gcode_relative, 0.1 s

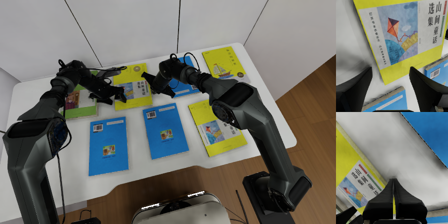R 487 -21 13, 20 29 -94, -64 -69 -35, 0. L 470 153 26, -11 -36 -93, -26 -89 38, 69. Camera 93 9 664, 39 -9 -92, -23 -97 0

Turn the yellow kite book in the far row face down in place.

T1 G91 G1 X-1.7 Y3.1 Z0.2 A0.2 B-0.1 C0.5 S0.0
T2 G91 G1 X-1.1 Y-2.2 Z-0.6 A-0.1 B0.2 C-0.1 S69.7
